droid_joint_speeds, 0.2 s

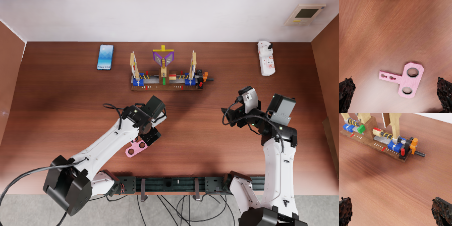R joints -19 65 50 -39 -39 -36, 298 -238 214, 63 45 -63, 53 -85 -8, 79. L joints -37 86 60 -60 -7 13, 226 109 116, 13 6 -99, -74 -65 -14, 87. Camera 38 5 903, 31 0 -95, 0 -100 0

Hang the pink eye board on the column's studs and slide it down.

[0.03, 0.00, 0.02, -0.01, 0.04, 0.00, 0.12, 0.08, -0.22, -0.33, -0.05, 0.16, 0.30, 0.00]
